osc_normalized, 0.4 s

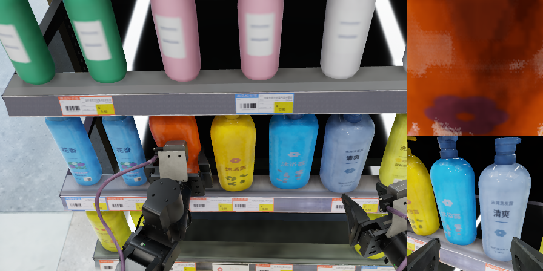R 194 -181 425, 92 39 -3, 39 -92 -5, 60. L 337 152 365, 100 -2 -1, -2 -100 6, 79. Camera -246 5 1077, 66 11 -74, 7 -99 -8

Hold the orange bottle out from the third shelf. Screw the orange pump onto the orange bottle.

[0.000, 0.000, 0.007, -0.001, -0.004, -0.003, -0.34, 0.007, -0.004, -0.263, 0.071, 0.194, 0.000, 0.14]
